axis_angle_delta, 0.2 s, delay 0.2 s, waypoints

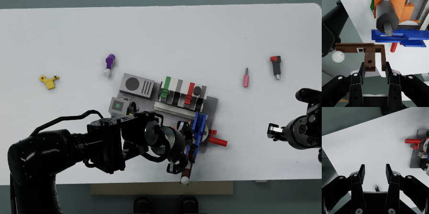R 312 -302 213, 2 1 -100, 27 96 1, 46. L 281 -58 168, -12 -49 -86, 97 -25 0, 40. Camera 186 27 1243, 21 0 -98, -1 -100 0

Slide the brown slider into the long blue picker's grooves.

right position: 0.0 0.0 0.0; rotation: 0.13 -0.08 -0.99 0.4; gripper: 4.5
left position: -0.5 -0.4 -3.1; rotation: 0.38 -0.04 -0.93 1.7; gripper: 0.0
